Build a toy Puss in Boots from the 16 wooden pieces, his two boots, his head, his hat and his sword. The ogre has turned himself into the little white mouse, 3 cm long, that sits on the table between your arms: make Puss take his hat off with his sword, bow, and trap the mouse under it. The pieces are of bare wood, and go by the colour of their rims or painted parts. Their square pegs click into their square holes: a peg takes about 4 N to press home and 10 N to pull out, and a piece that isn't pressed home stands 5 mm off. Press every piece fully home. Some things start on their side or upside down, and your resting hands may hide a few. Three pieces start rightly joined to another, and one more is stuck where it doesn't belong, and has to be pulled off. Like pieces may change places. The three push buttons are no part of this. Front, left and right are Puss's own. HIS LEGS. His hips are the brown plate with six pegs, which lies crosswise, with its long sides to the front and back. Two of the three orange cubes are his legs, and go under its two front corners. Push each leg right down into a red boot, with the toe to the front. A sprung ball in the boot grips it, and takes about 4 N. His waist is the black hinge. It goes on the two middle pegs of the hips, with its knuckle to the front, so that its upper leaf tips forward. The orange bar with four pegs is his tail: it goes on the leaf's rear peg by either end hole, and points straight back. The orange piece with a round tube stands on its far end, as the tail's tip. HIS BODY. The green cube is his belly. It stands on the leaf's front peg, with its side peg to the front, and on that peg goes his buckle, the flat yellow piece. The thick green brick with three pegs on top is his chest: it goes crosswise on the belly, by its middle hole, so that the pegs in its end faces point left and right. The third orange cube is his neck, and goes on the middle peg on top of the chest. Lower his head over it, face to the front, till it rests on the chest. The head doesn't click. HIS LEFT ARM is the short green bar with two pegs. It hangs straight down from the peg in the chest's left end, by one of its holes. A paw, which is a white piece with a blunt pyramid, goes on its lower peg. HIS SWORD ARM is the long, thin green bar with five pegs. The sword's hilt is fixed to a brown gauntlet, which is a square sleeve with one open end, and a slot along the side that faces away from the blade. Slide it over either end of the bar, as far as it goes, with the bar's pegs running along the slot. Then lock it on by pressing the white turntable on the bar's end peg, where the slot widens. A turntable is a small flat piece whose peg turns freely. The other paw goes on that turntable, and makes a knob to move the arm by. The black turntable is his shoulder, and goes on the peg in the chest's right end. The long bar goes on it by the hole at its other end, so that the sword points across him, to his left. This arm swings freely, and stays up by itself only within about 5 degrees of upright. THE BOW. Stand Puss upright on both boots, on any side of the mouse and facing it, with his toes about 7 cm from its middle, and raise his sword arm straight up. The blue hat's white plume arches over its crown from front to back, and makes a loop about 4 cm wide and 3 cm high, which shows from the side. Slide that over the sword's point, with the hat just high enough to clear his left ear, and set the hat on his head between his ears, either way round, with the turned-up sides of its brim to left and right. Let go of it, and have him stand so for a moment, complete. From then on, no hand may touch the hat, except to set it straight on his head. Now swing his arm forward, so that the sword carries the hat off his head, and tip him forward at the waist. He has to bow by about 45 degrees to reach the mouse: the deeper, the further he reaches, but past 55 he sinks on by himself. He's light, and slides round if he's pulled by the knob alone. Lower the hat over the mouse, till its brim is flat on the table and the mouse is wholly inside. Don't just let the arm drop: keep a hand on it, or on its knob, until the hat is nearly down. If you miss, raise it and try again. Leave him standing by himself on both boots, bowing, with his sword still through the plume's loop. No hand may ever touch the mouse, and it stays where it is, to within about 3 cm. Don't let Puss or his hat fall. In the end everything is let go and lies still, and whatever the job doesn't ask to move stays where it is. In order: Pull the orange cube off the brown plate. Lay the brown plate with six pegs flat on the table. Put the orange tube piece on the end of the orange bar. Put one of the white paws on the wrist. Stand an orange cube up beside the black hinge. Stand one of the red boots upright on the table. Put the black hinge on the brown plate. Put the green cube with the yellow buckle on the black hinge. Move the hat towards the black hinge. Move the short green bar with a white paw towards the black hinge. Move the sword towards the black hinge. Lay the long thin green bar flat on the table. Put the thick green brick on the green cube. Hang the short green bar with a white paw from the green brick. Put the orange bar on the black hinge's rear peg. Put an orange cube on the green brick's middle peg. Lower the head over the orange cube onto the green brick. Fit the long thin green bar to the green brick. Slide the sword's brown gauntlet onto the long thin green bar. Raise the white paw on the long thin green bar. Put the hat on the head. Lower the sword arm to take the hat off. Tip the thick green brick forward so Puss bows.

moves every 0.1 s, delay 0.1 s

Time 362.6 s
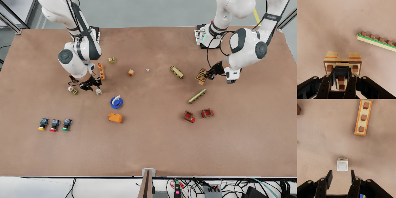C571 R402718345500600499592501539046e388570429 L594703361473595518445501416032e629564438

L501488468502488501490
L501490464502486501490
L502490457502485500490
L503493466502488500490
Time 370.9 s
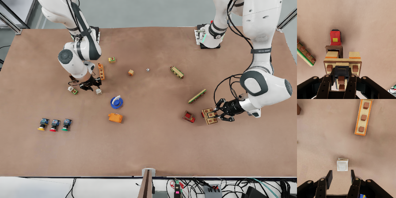C571 R402718345500600499592501539046e388570429 L595705295457590490524501403032e601586403

L501501498
L501501498
L500500498
hold
L500500498
hold
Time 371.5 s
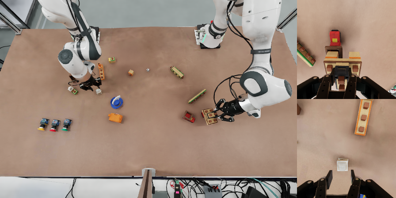C571 R402718345500600499592501539046e388570429 L595705294458590490523500403032e601586402

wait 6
L501500500
L501501500
L501502500
L500502500
L500503500
L500503500
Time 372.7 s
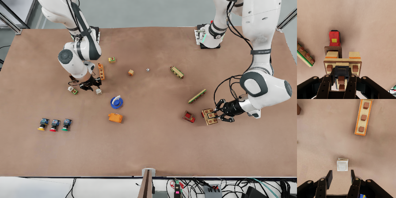C571 R402718345500600499592501539046e388570429 L596705294458590490524501403032e601587402

L500504500
L500504500
L500503500
L500502500
